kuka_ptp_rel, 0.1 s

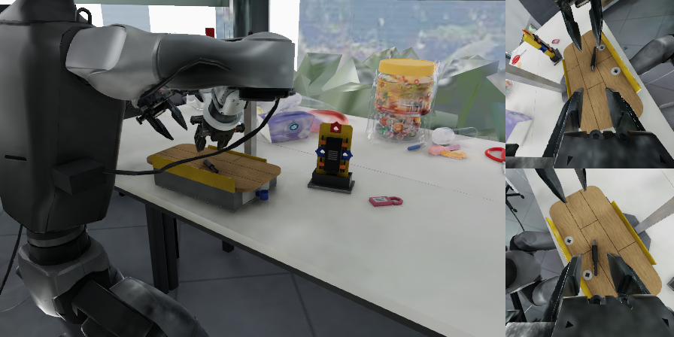R joints -67 -83 61 -40 81 44 8, 222 -72 98, 24 58 -78, 92 -40 -2, 35. L joints -67 78 -77 -22 -33 -7 -31, 233 34 106, 8 -79 -60, -88 22 -41, 31. Camera -289 -607 359, 71 59 -38, 64 -77 0

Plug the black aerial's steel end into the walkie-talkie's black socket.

R: PTP_REL {A1 0.89, A2 0.79, A3 0.63, A4 0.31, A5 -1.26, A6 -0.81, A7 -0.51}
R: GRIP(26.5)
L: GRIP(32.2)
